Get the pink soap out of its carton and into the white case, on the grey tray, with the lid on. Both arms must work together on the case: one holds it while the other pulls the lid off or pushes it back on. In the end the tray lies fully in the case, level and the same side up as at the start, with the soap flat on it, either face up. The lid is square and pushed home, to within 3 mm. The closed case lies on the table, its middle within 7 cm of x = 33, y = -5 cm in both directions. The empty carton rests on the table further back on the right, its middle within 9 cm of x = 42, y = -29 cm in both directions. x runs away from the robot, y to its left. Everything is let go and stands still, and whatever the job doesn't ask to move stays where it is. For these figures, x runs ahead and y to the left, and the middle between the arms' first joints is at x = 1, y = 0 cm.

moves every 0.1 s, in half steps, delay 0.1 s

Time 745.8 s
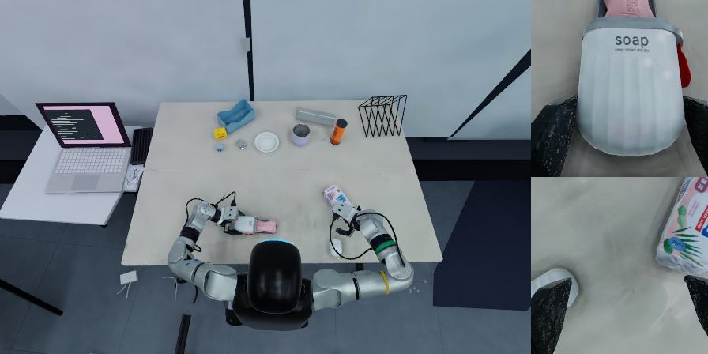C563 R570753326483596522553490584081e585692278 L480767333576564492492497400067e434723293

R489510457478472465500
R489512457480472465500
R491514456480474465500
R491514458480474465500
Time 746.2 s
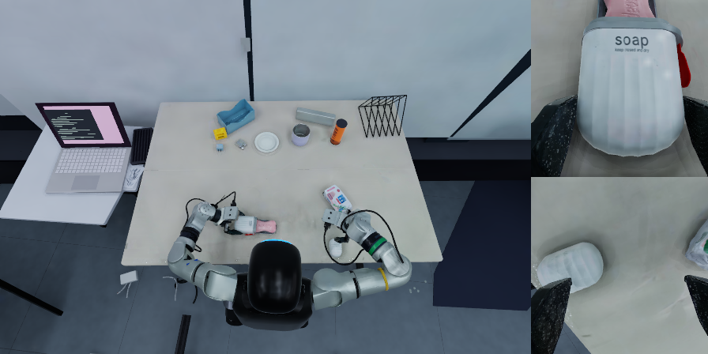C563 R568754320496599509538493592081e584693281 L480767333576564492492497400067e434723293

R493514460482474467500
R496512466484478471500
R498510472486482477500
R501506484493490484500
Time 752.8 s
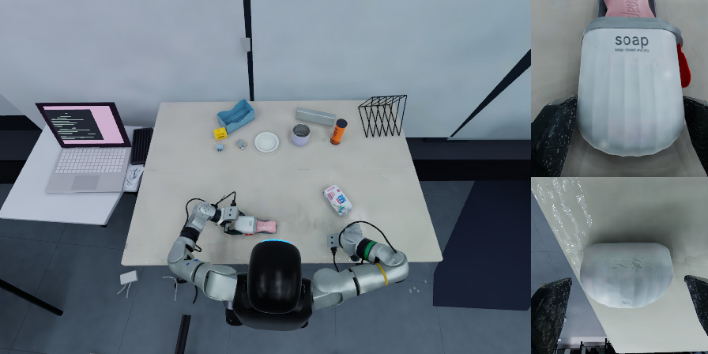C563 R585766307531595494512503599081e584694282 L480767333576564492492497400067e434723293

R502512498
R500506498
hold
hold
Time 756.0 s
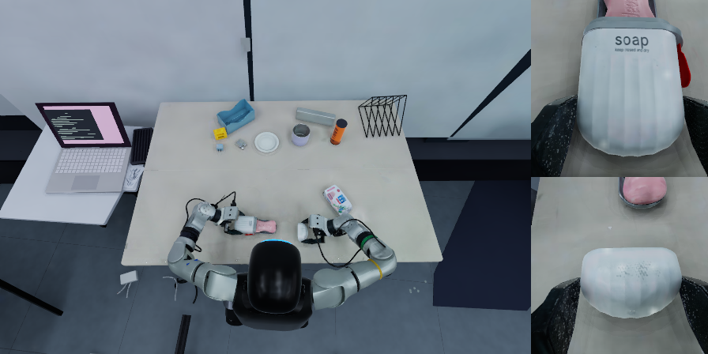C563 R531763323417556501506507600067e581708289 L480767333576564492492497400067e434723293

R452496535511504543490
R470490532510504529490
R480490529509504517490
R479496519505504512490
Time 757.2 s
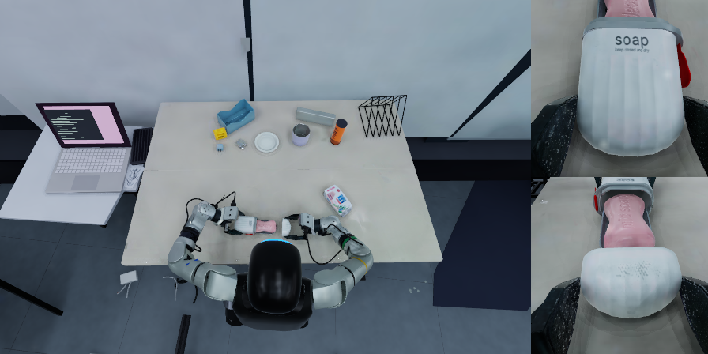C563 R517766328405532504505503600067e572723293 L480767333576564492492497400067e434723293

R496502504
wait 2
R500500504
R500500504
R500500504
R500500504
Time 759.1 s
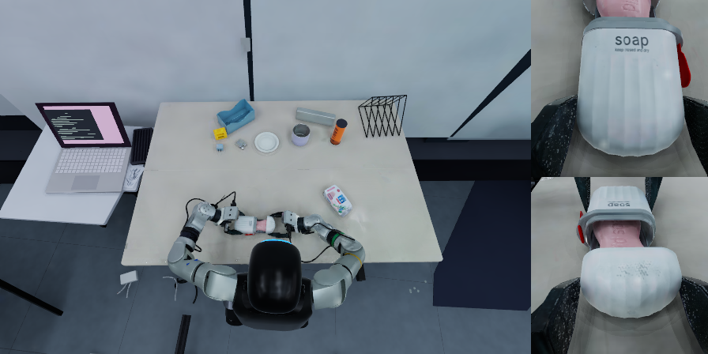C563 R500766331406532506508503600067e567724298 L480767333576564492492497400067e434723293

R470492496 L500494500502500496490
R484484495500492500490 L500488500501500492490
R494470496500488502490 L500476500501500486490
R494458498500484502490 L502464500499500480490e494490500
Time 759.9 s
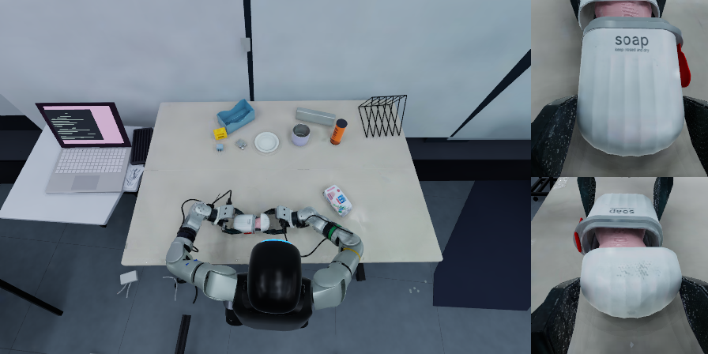C563 R497759331407536496498505600067e565720302 L481761332584554491492496400067e434722293

R496480500503498508490 L504484504504502494490
R496482500502498506490 L504486504
R494480502504498506490 L504488504
R494482500502496506490 L504488504504500496490
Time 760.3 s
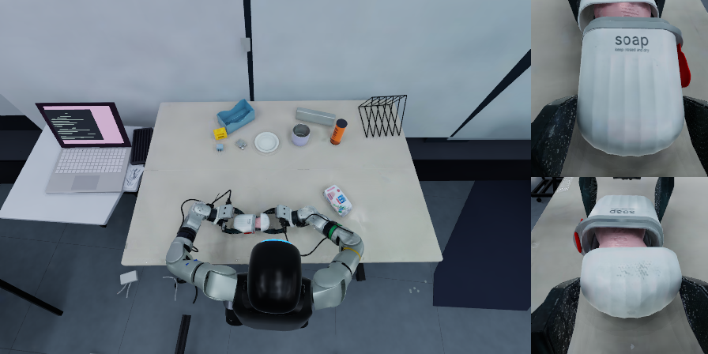C563 R497759331406535496498506600067e566719302 L481760332585553491492496400067e434721293

R496484502502498506490 L504490504
R496490500 L502492504
R498494500 L502496502
hold
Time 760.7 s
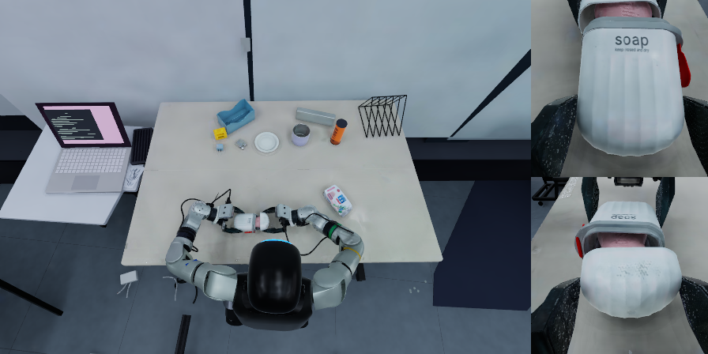C563 R497757331406533496497505600067e566719302 L481759332585552492492498400067e433721293

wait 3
R496500500
R490500499502502502490
R486502499
R482502499
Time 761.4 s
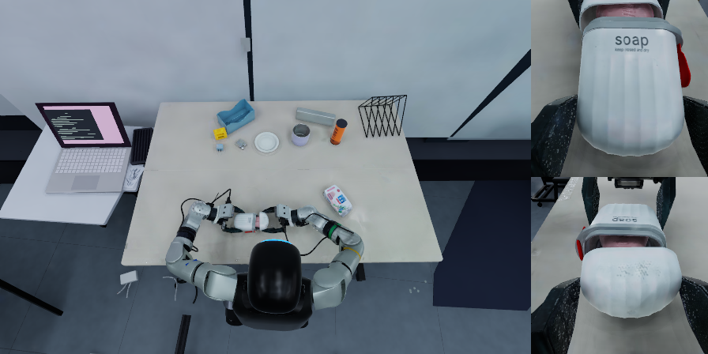C563 R495756331405532497498504600067e565719302 L481759333585551492492498400067e433721293

R486504499
R492506499
R496504494
R495498488
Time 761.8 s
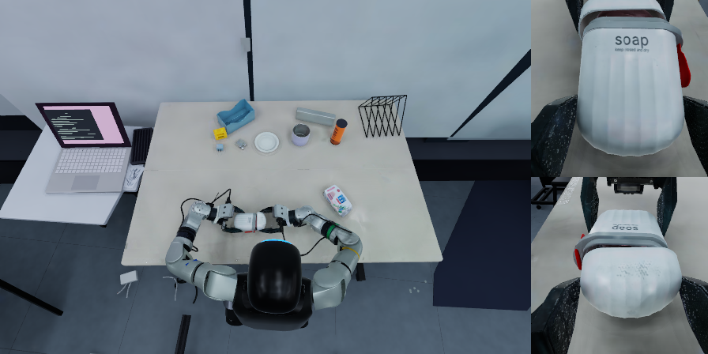C563 R494756331405531497498504600067e565720302 L481759333585551492492498400067e433721293

R495494484
R495494482
R491498487499500492490
R489498489501504486490
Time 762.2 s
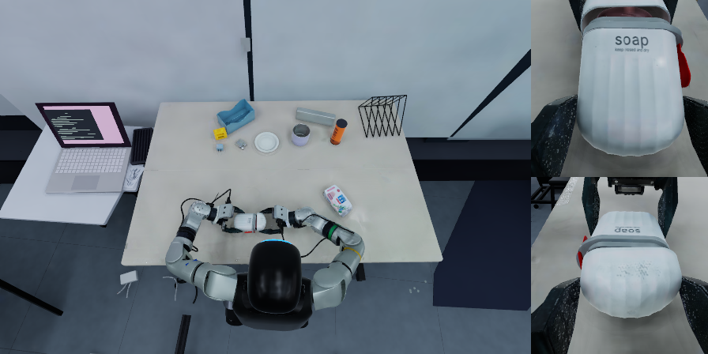C563 R493756330406535499501503600067e566718302 L481759332585551491491498400067e433721293

R487498491501506482490
R485498493501506480490
R484500495499508480490
R482502497499508482490
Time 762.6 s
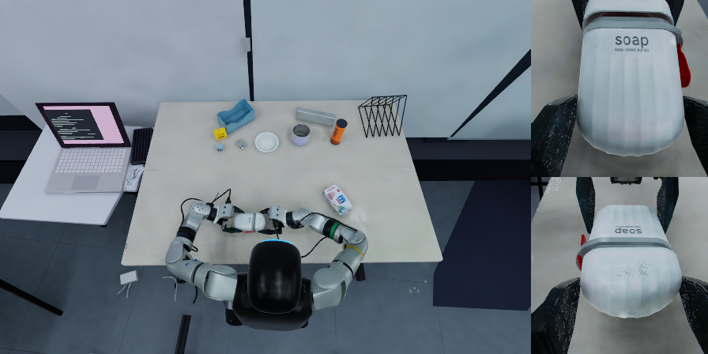C563 R493756330412547505507502600067e567714304 L481759333585552492492498400067e433721293

R482502497499504490490
R482504499
R482502499
R484502501
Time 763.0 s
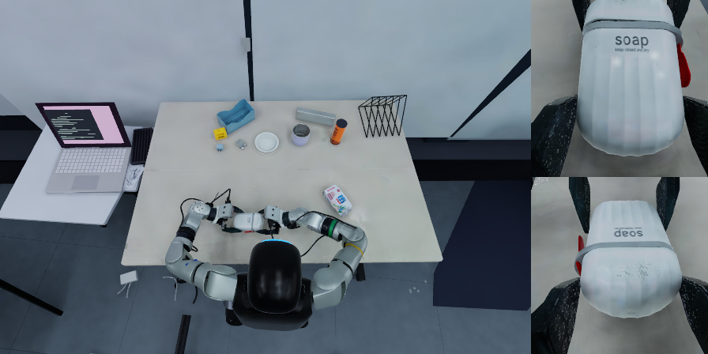C563 R491757330414550506508503600067e566713305 L480759333585553492493497400067e433721293

R486500501 L506496498
R488498499 L508496497
R494498498 L508496497
R500496498 L508496497
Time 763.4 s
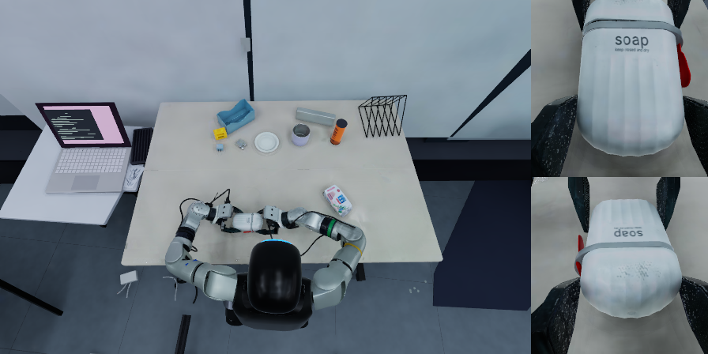C563 R491757330414550505508503600067e566713305 L480759333584553492493497400067e433721293

R506496498 L508496499
R504496498 L508496499
L504496500
hold
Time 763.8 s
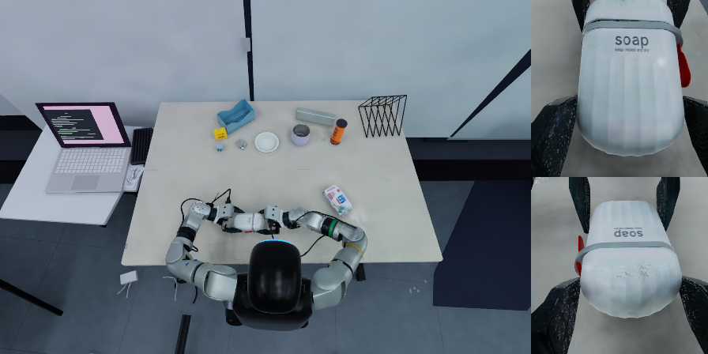C563 R492756330414550505508503600067e567713305 L481759333585552492492498400067e433721293

R496500498
R496500498
R496500498
hold
hold
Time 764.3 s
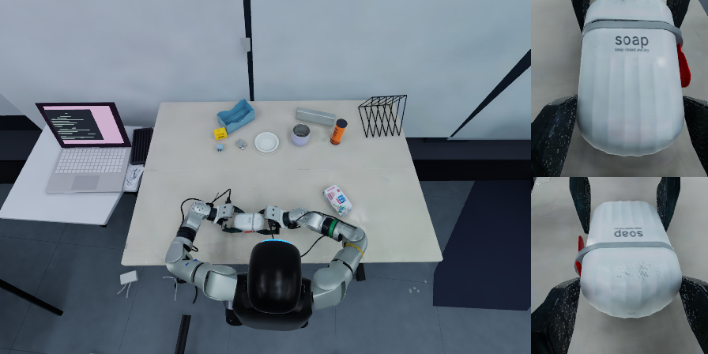C563 R492756330413550506508503600067e566713305 L481759333585552492492498400067e433721293

R498500500500500500515
R498500500500500500515
R500500500500500500513
R506504500 L494506502
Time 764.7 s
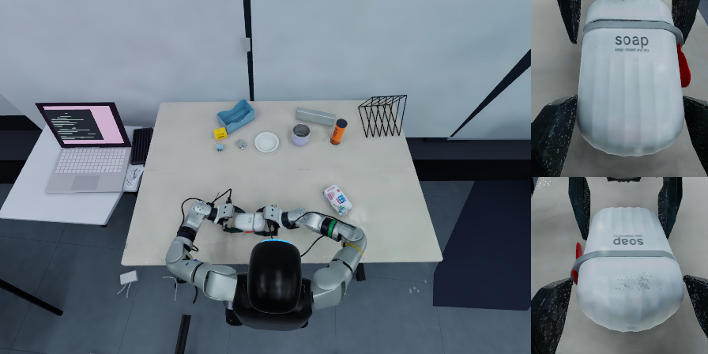C563 R491756330413548506508502600081e566713305 L482758332586551491491498400067e433721293

R506504500 L494506502
R506504500 L494506502
R504502500 L496504500
R528488496 L498504500
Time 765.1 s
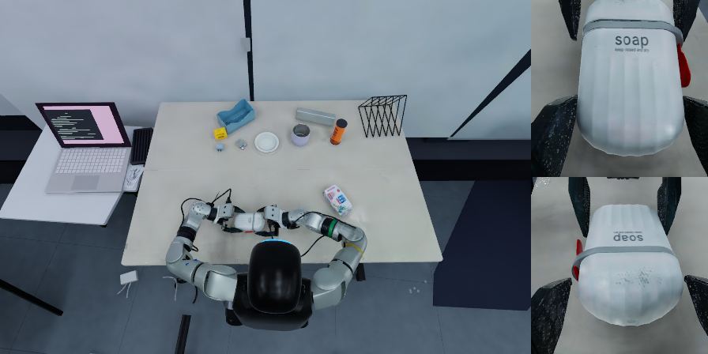C563 R491756330413549506508502600081e568712304 L482758333586551491491498400067e433721293

R554474494
R550470495
R547468491
R558470492
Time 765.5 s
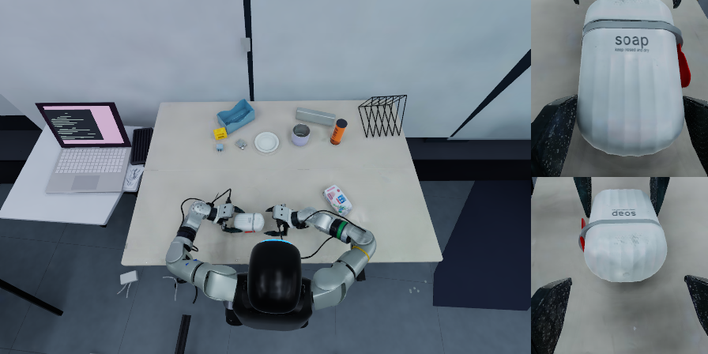C563 R501753329414551506508502600081e573708300 L481759333585551492491498400067e434721293

R562474494500500504500
R562482492498502504500 L526502506500500504490
R568486491 L555504512501500510490
R570488493500504504500 L569502515501502512490
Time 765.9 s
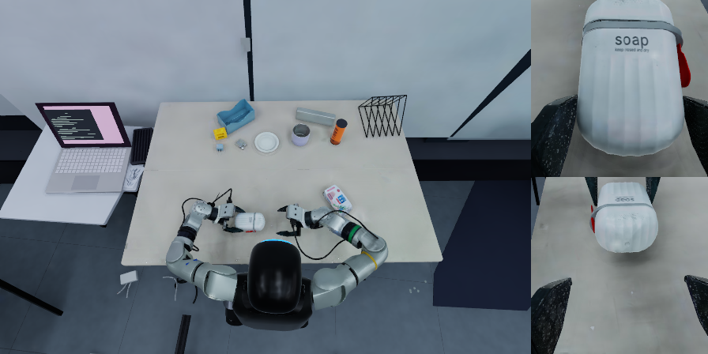C563 R515750328414550507510504599081e579704293 L487759334584554492492498400067e435721295

R574490497502504504500 L573504515501502514490
R574490495 L573508517501500514490
R576492497502504504500 L573506517501500514490
R576490497 L565510516501500514490
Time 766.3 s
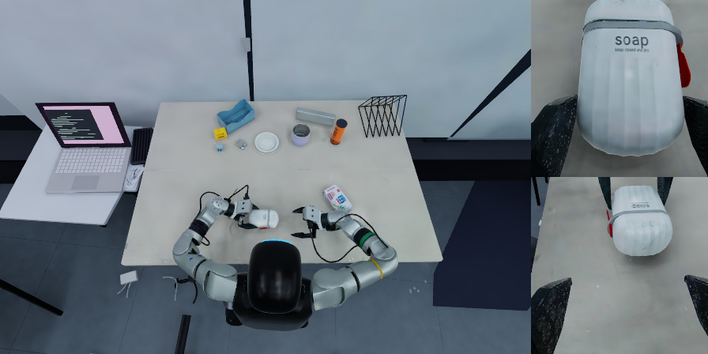C563 R527749326413549508511503599081e582702287 L498760337580560492492498400067e440722300

R576490497500506504500 L561512514501500512490
R572490499502506502500 L555514512501500512490
R550492501 L535508512501500508490
R544494503 L521512511
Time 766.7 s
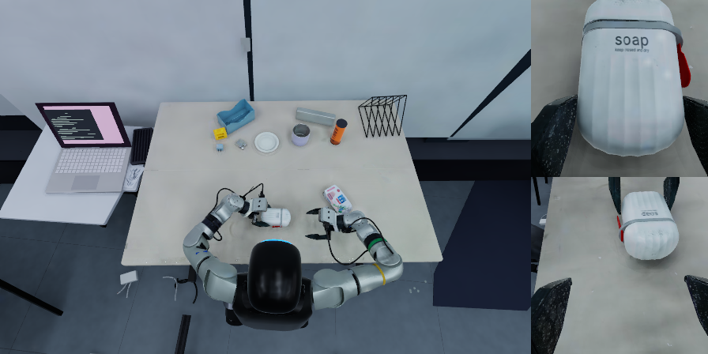C563 R538748325413549509512503599081e584701283 L508762339576564492492497400067e446723305

R542494501 L517512509
R544496501500506502500 L519510509
R536496502500506502500 L515506509
R530496502 L515504507
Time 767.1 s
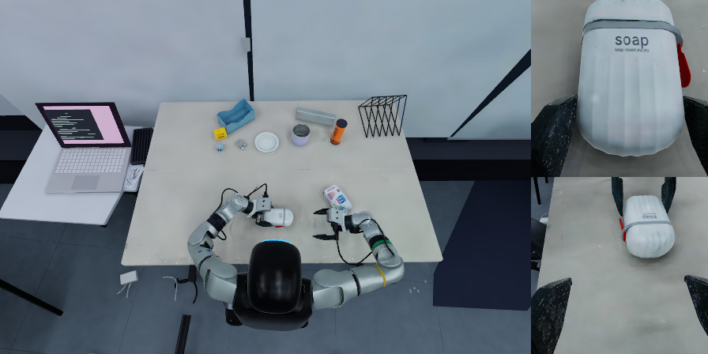C563 R544747325413548509512504599081e584701282 L509765340575565492493495400067e448724306

R528496504 L512502505
R526498502 L512500505
R526498502 L512500505
R522498503 L512502505
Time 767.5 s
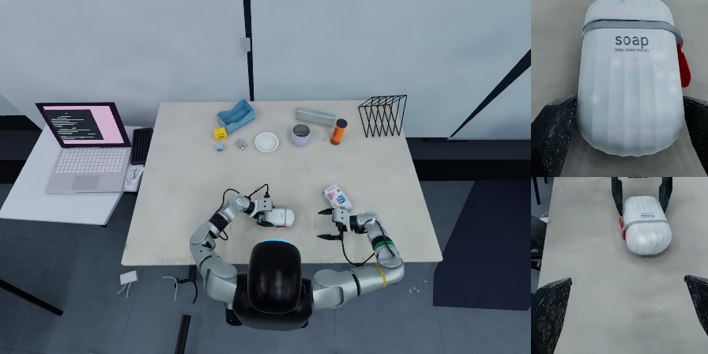C563 R547747324413548509513504599081e584701282 L511766340576565492493496400067e450725307

R520498503 L510502505
R514498503 L508502503
R508500501 L506500502
R506500504 L504500500
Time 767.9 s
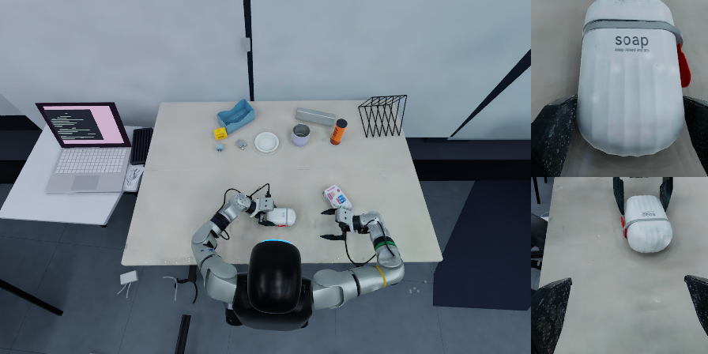C563 R549747324413548510513503599081e584702282 L512766341576564492493497400067e451725307

R506500502 L504500500
R506500502 L504500500
R506500502
R506500504
R504500502
